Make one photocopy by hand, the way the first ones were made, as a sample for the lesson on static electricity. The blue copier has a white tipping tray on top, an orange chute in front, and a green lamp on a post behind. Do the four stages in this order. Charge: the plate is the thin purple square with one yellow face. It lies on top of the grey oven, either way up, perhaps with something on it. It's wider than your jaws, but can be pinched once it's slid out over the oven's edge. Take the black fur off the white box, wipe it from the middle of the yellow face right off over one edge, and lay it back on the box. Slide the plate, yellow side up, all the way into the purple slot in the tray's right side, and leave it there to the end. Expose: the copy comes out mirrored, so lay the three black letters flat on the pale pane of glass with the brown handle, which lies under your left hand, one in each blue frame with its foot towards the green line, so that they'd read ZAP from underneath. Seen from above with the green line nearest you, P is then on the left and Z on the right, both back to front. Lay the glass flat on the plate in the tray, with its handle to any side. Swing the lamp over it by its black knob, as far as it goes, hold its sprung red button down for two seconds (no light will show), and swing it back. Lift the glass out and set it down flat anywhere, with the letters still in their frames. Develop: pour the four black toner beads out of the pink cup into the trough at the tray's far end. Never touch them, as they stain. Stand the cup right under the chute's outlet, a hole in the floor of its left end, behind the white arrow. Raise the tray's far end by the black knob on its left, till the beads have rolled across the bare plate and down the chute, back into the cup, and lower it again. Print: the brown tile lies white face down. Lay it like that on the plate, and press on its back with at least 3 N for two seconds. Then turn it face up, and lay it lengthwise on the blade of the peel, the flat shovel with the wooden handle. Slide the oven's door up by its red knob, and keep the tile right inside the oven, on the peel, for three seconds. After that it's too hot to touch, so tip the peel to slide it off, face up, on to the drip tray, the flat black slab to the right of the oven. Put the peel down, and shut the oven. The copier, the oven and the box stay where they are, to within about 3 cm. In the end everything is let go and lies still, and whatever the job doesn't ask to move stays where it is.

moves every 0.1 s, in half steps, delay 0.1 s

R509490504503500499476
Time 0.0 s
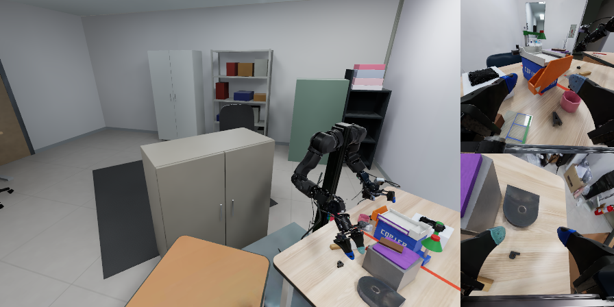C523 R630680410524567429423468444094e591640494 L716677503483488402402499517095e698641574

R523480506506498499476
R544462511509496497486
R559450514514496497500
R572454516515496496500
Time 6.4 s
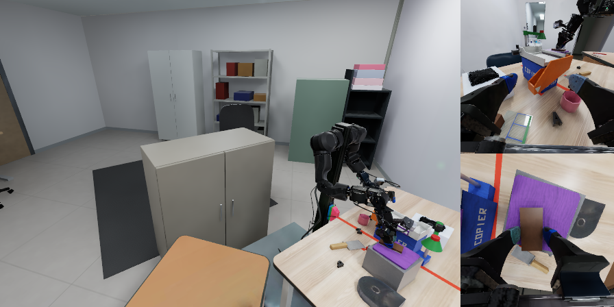C523 R673678425531590470429501429040e615638475 L716677503483488402402499517095e698641574

R502498501500500500494
R500498500500500500504
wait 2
R500494500
R502490501
R501472498
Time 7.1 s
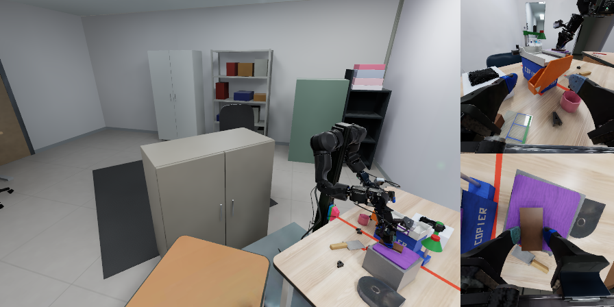C523 R673678425530591471429501429040e615638475 L716677503483488402402499517095e698641574

R501456498
R492462521
R479476548498498496500
R477494547e453502509
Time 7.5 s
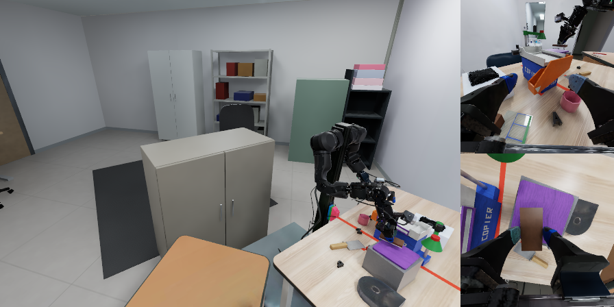C523 R671672430531590470430500429040e612638476 L716677503483488402402499517095e698641574

R480504547e452498510
R475512553497496501500
R473522571502494501500
R472520568502494501500
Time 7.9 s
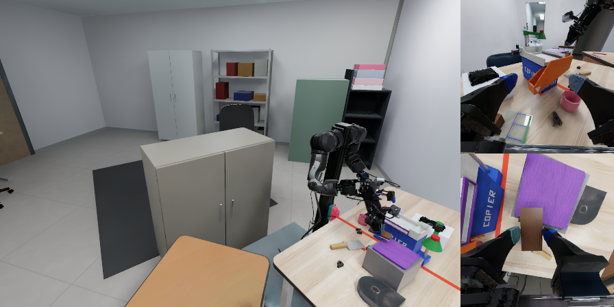C523 R666675441531591472431501428040e602638480 L716677503483488402402499517095e698641574

R472516566
R470518564500496500500e446490526
R473524567501494498500e447486527
R473528564
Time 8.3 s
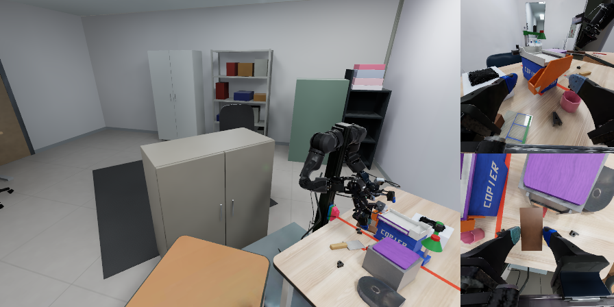C523 R660678453532591472433500426040e593638487 L716677503483488402402499517095e698641574

R474532565500496500500
R479540558500494500500
R483548556502494501500
R481552552502496501500
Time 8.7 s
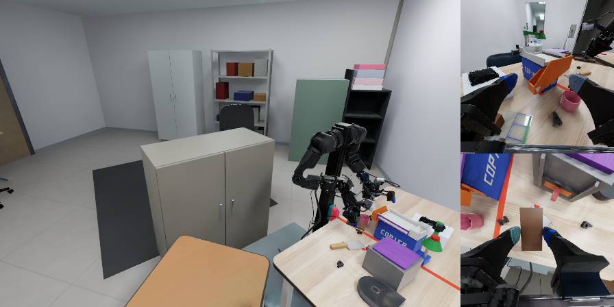C523 R656686465533590473436500423040e586637494 L716677503483488402402499517095e698641574

R481556552502496501500
R482554551
R485546543503496502500
R487536533
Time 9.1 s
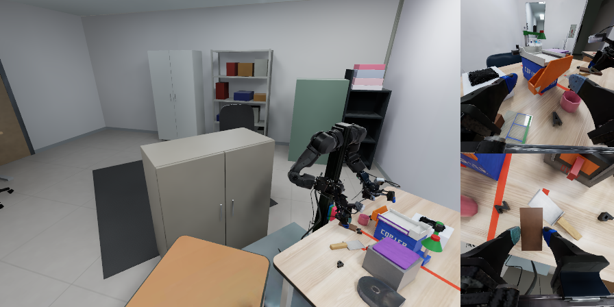C523 R653696474533591474438501422040e584636500 L716677503483488402402499517095e698641574

R492532521e501504527
R495530518e505506525
R494524513
R494518505
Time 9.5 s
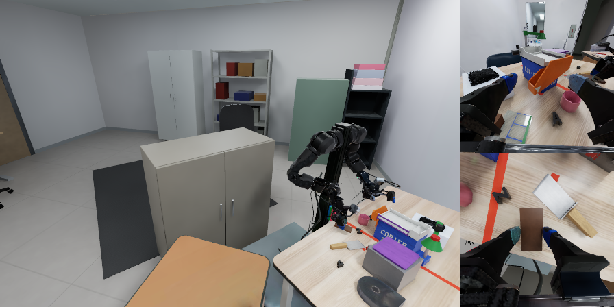C523 R651702477533591475439501421040e584637503 L716677503483488402402499517095e698641574

R497516508500498500500
R499516509
R498516510
R498514510
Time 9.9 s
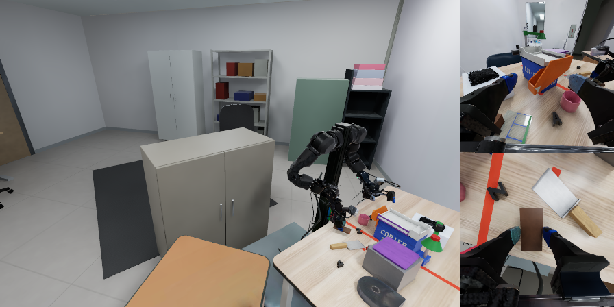C523 R651705478534591475439500421040e584637504 L716677503483488402402499517095e698641574

R497512508
R499506504
R499502504
hold
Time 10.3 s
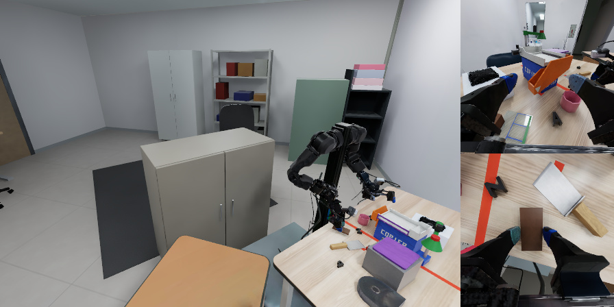C523 R650706479533591475439500421040e584638505 L716677503483488402402499517095e698641574

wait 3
R502504501
R502506501
R500512500
R501514498
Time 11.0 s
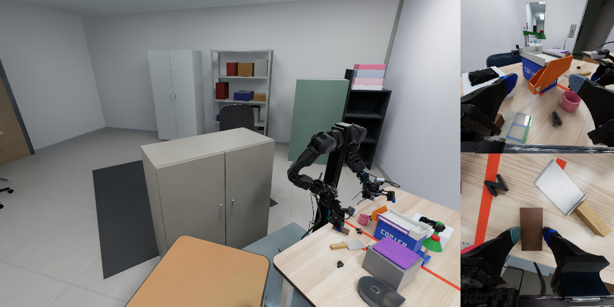C523 R650707480534591475439501421040e585638505 L716677503483488402402499517095e698641574

R500510500
R502508497
R503510495
R502512497
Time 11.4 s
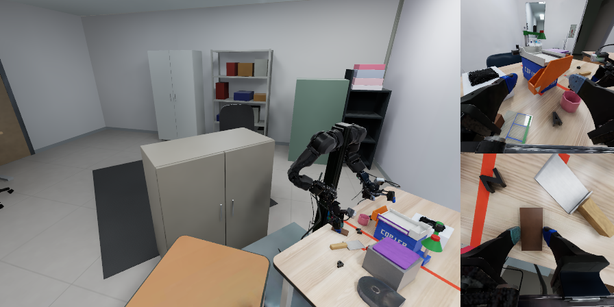C523 R650710480533591475439501421040e585638506 L716677503483488402402499517095e698641574

R502506497
R499504497
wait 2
R498504499
R498504499
R498504499
R498504499
R497504498
R498504499
R498502499
R497504498
R498504499
R498502499502500501514
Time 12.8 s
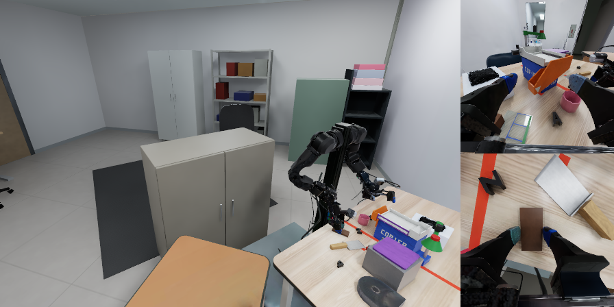C523 R651710479534590474439501421040e586639506 L716677503483488402402499517095e698641574

R497502498502500501511
R498502499502500501506
hold
R501500496
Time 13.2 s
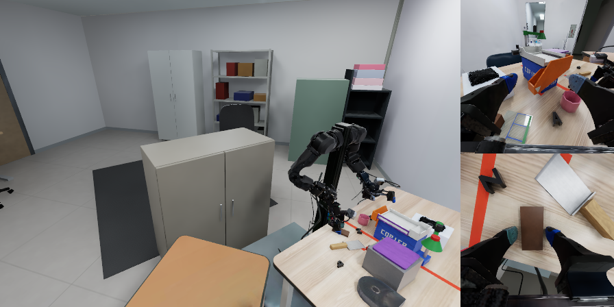C523 R651710480534591475439501420050e586639506 L716677503483488402402499517095e698641574

R501500496
R499500494
R498500496
R499496497
R499490497
R501472496
R501458496
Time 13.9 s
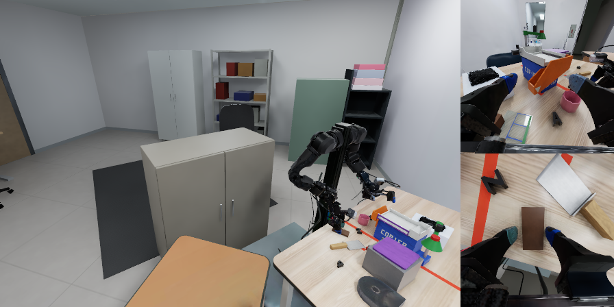C523 R651708480534591476440502420050e585638505 L716677503483488402402499517095e698641574

R504444481501510496500
R510434465503518492500
R514442444504526488500
R520454436505532486500
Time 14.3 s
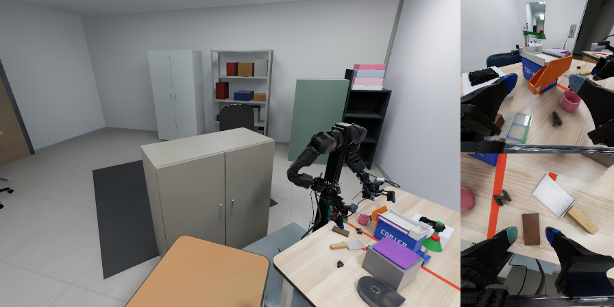C523 R653697475536590476432507427050e584637504 L716677503483488402402499517095e698641574

R514470449501524491500
R517470451502522490500
R518468447506530487500e530520506
R514470449502524490500e529518511
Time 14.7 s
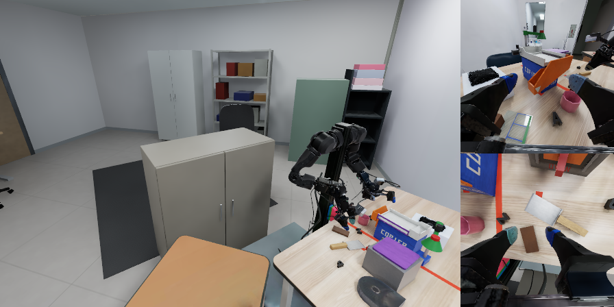C523 R655692464536589471420514442050e587639503 L716677503483488402402499517095e698641574

R513472453505524489500
R517468444506530487500
R515472450502524490500
R513474453504522491500
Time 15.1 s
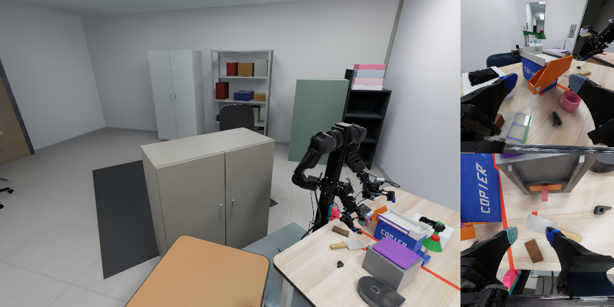C523 R658686455538586467413522456050e594643503 L716677503483488402402499517095e698641574

R516470445508530488500e554520496
R514472451502524490500e553520505
R514472456505524489500
R513470446508528488500
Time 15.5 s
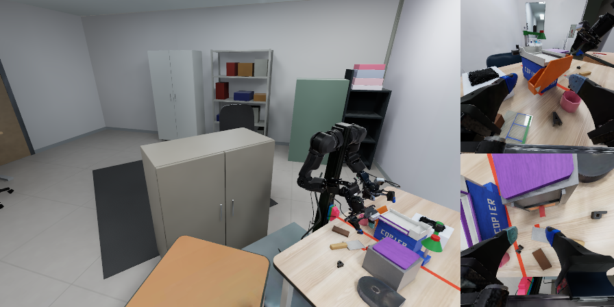C523 R661682447537586466408529473050e603646502 L716677503483488402402499517095e698641574

R514470449502522490500
R513474453504524491500e557508491
R515470447508530488500e572506487
R516470455506524487500
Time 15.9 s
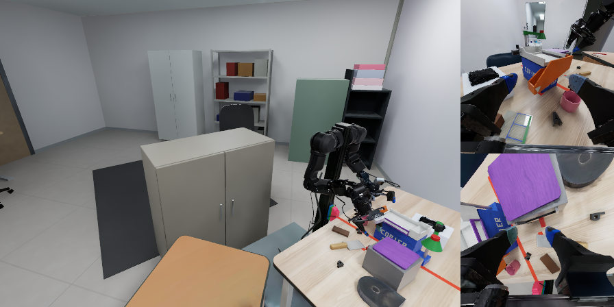C523 R664675437537584461408537492050e611647498 L716677503483488402402499517095e698641574

R513472453505524489500
R514472444508530488500
R514474456504522491500
R515482454505524489500e555490484
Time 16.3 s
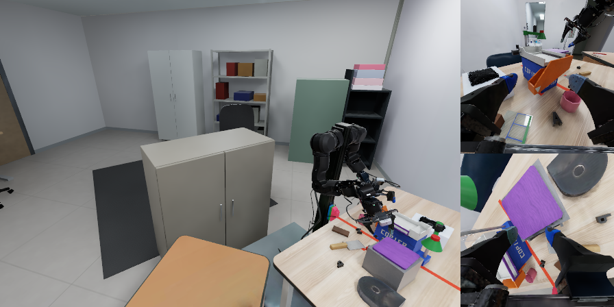C523 R666670427536583457410543508050e621646492 L716677503483488402402499517095e698641574

R517486444507532486500e570484480
R523492438510532482500
R516506445507528486500
R512512458507524490500
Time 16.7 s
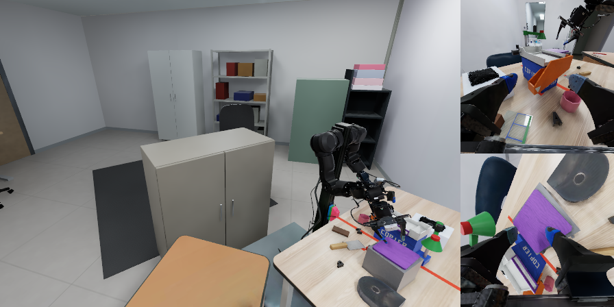C523 R669669416534582453418550529050e631643488 L716677503483488402402499517095e698641574

R513512470507518490500
R511510474506514492500
R508510479505512493500
R507506483503510495500
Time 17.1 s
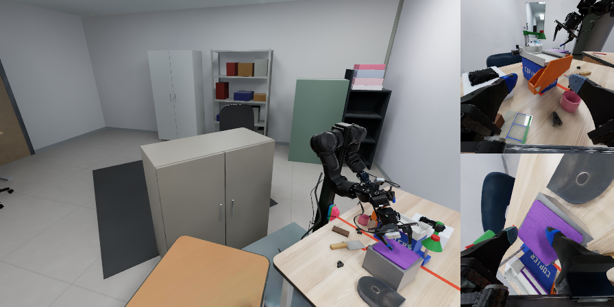C523 R670672410532582452424553539050e637640486 L716677503483488402402499517095e698641574

R506506487503508495500
R506504487503508495500
R507504486503508495500
R507504486502508497500
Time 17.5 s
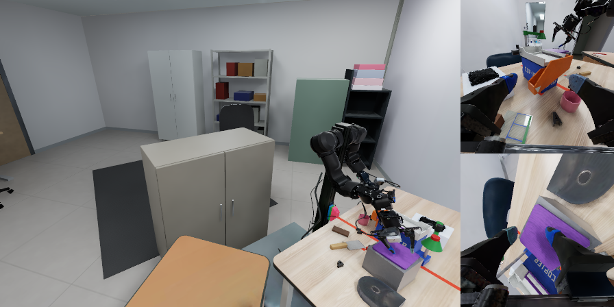C523 R671673407531582452428554544050e639638484 L716677503483488402402499517095e698641574

R504502491502506497500
R505500496
R502498497
R503498499
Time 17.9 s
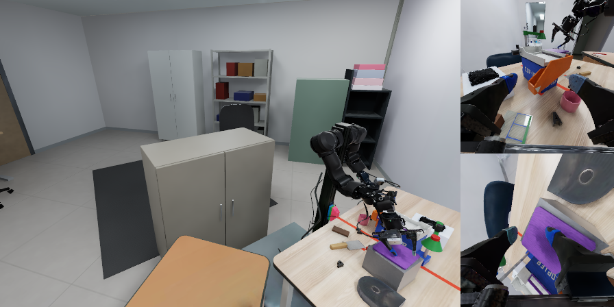C523 R672674406531582452429554546050e640637483 L716677503483488402402499517095e698641574

R501496498
R501496498
hold
hold
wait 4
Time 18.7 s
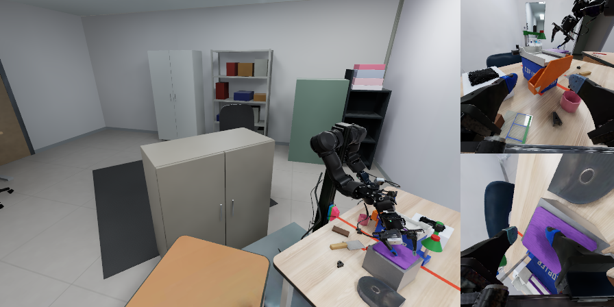C523 R672674406531582452430554546050e641636482 L716677503483488402402499517095e698641574

hold
R507504490500500500494
R513508482500500500494
R523514467500498500488
R526518455500498500488
R519528469503498499488
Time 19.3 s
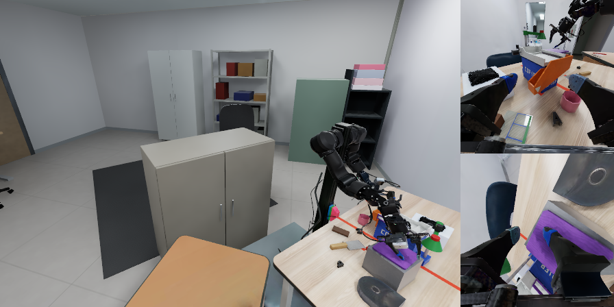C523 R676676399532581451430555546035e642632478 L716677503483488402402499517095e698641574

R512540489504498501488
R504532501503500502488
R500520507503500502488
R493516517503498499488
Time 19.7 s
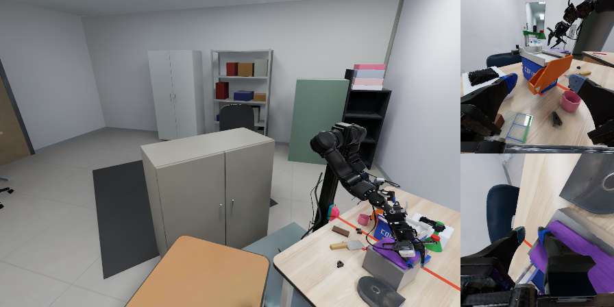C523 R678679397532581451430555546018e643628474 L716677503483488402402499517095e698641574

R487516525503498499490
R481516535501500503492
R479514544502500504494
R479514544503500502495
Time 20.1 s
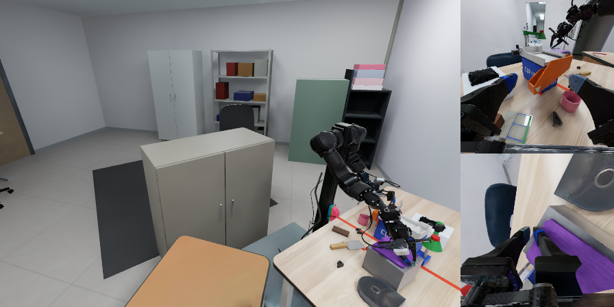C523 R675679401533580450431556545000e642633479 L716677503483488402402499517095e698641574

R481514538
R483516535
R487518525
R488518524505500503504
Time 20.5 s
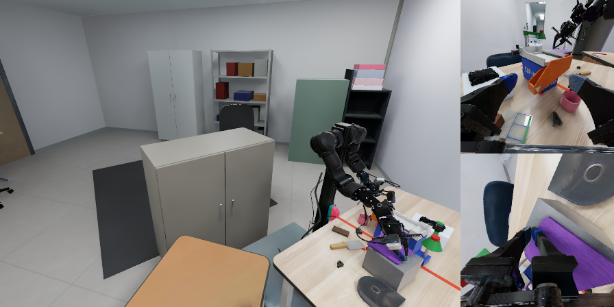C523 R673679405533580449431557545000e641637484 L716677503483488402402499517095e698641574

R489520526505500503500
R488520528505500503500
R488520528505498503500
R489522529508498503500
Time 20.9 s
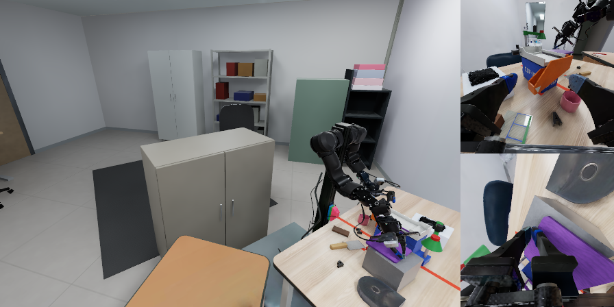C523 R671679408533579449431558544000e640639487 L716677503483488402402499517095e698641574

R491522528508500503500
R491522523508500503500
R494522520507500505500
R495522518507500505500
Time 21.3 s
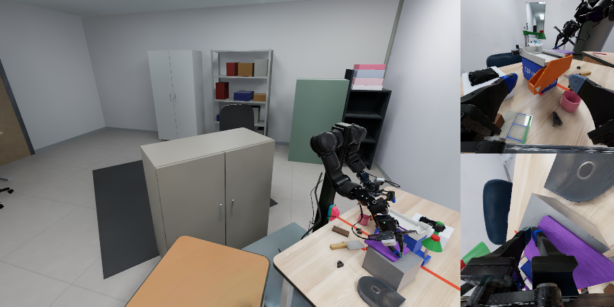C523 R671679409533579449431558544000e640639488 L716677503483488402402499517095e698641574

R495522518508500503500
R495522518508500503500
R495522518508500503500
R495524518508500503500
R496522517508500503500
R496522517508500503500
R496522517508500503500
R496522517508500503500
R496522517508500503500
R496522517508500503500
R496520517506500502500
R494520515506500502500
R496520517508500503500
R494520515508500503500
R495520514508500503500
R495520514508500503500
R495520514508500503500
R494520515506498502500
R494520515506498502500
R496514512508500503500
R499510509508500503500
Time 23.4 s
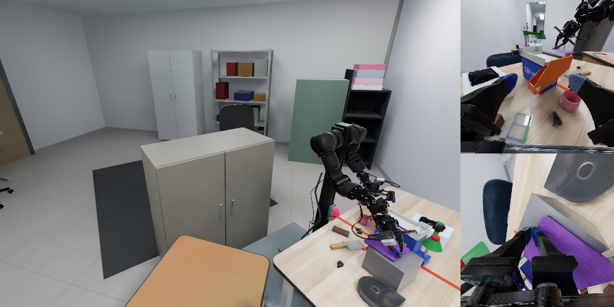C523 R671679409533579449431557544000e640640489 L716677503483488402402499517095e698641574

R502492504501500498500
R504474501496500495500
R501456506483498486500
R497440508470496479500
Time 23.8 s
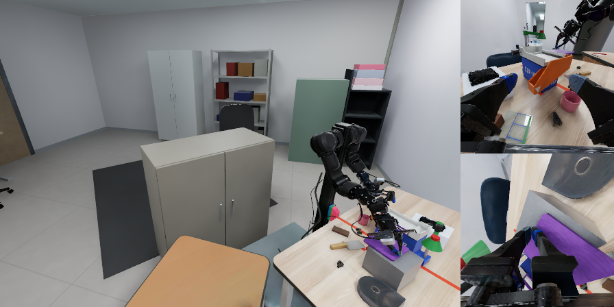C523 R671676411536578448433560544000e638641492 L716677503483488402402499517095e698641574

R486458527475492473500
R481478545480486469500
R472492554484486470500
R471494553484486470500
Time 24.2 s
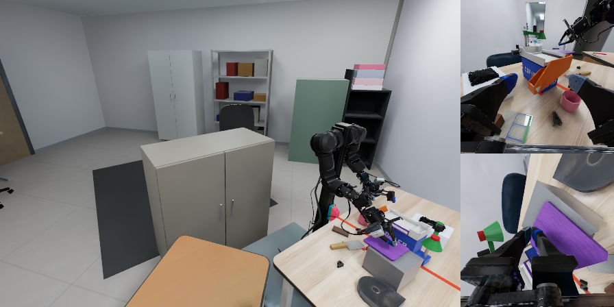C523 R668673420555562444445577531000e631646503 L716677503483488402402499517095e698641574

R474492552484486470500e438512557
R472494554484486470500e435508552
R471496553482484473500
R474494552485486473500
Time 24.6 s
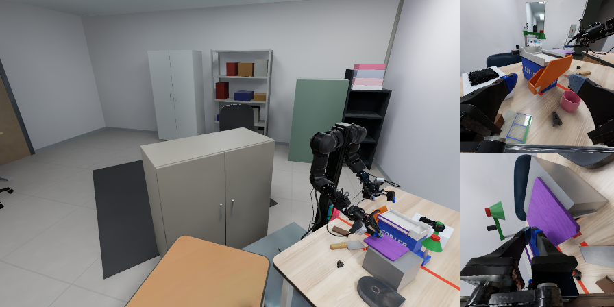C523 R664673433574542447463591519000e620648514 L716677503483488402402499517095e698641574

R475498551486486471500
R477500550488486472500e451494525
R485502529493492483500e460496511
R492510521491490484500
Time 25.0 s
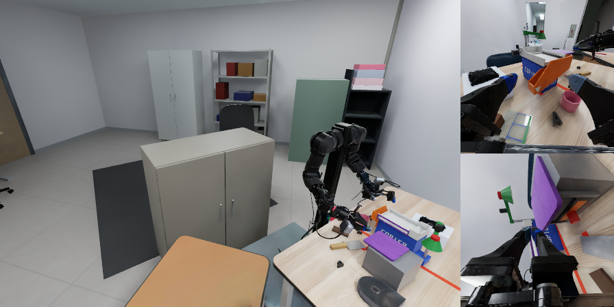C523 R658674443584526452477597512000e613647520 L716677503483488402402499517095e698641574

R501506520487488476500
R497512515491490482500
R501510503492494487500
R506506492491496489500
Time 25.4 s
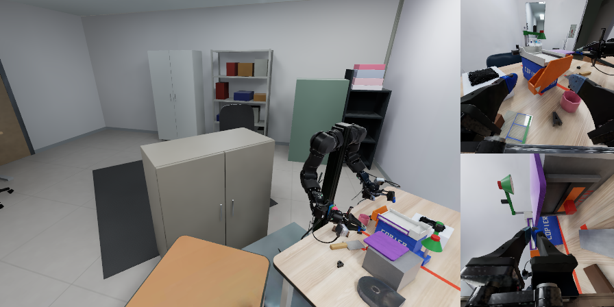C523 R658678447590512457490599507000e612647518 L716677503483488402402499517095e698641574

R507504490492498487500
R506502487491498489500
R508502491492498490500
R507502490492498490500
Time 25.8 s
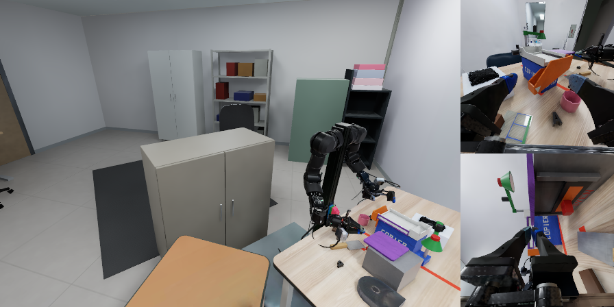C523 R659681447592506460496600504000e615648514 L716677503483488402402499517095e698641574

R507502490492498490500
R505498489493500493500
R504492488495500497500
R501490488494502498500
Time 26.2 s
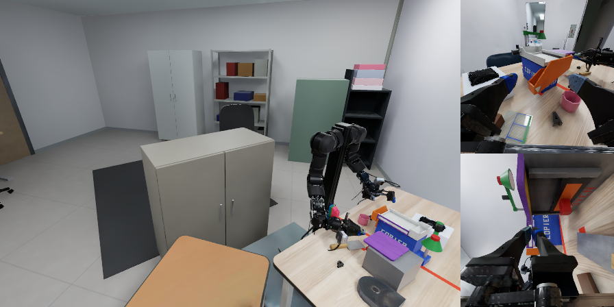C523 R660683448592501461500600504000e617648511 L716677503483488402402499517095e698641574

R502488490493502500500
R502488490493502500500
R501488488493500500500
R501490491
R502488490494502498500
R504488491494502498500
R502490490494500498500
R501490488493500500500
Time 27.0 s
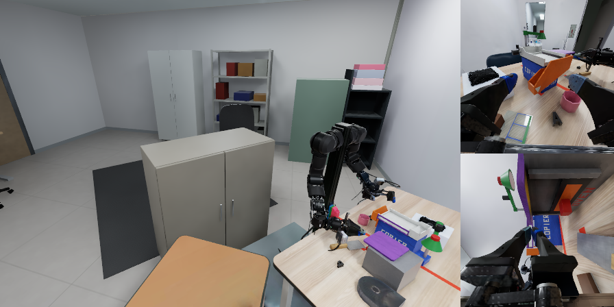C523 R660682447592501461500600504000e617648510 L716677503483488402402499517095e698641574

R502488490493502500500
R501488488493502500500
R500488490493502500500
R501490491
